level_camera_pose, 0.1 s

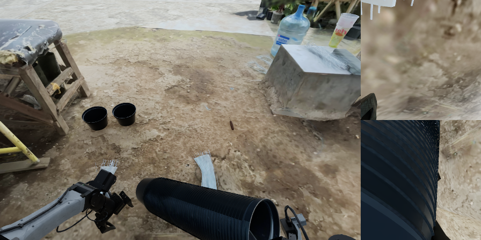R 206 544 85, -81 49 33, 37 86 -35, 7. L -217 804 239, 40 92 -1, 62 -25 75, 97. Camera 861, 2 71 70, 100 -3 0
R552636271419549533537586465007 L446701310540592499562475575097

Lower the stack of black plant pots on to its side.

R550630275416538539528592472000 L446701310540592499562475575098
